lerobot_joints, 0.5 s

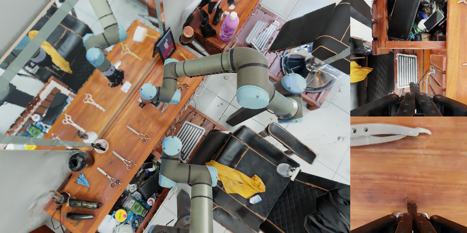R joints 120 -44 76 -133 -97 30, 628 13 21, 21 0 -98, 0 100 0, 0. L joints 29 -91 122 -121 -90 29, 323 161 136, 0 1 -100, 100 1 0, 1. Camera 295 181 1221, 11 -15 -98, -82 -57 0
{"right_j1.pos": 119.8, "right_j2.pos": -43.6, "right_j3.pos": 75.8, "right_j4.pos": -133.0, "right_j5.pos": -96.5, "right_j6.pos": 30.1, "right_grip.pos": 0, "left_j1.pos": 29.2, "left_j2.pos": -91.3, "left_j3.pos": 121.7, "left_j4.pos": -120.7, "left_j5.pos": -90.3, "left_j6.pos": 29.4, "left_grip.pos": 1}

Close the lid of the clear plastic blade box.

{"right_j1.pos": 120.6, "right_j2.pos": -48.6, "right_j3.pos": 81.8, "right_j4.pos": -134.7, "right_j5.pos": -97.3, "right_j6.pos": 30.8, "right_grip.pos": 46, "left_j1.pos": 29.2, "left_j2.pos": -91.3, "left_j3.pos": 121.7, "left_j4.pos": -120.7, "left_j5.pos": -90.3, "left_j6.pos": 29.4, "left_grip.pos": 46}
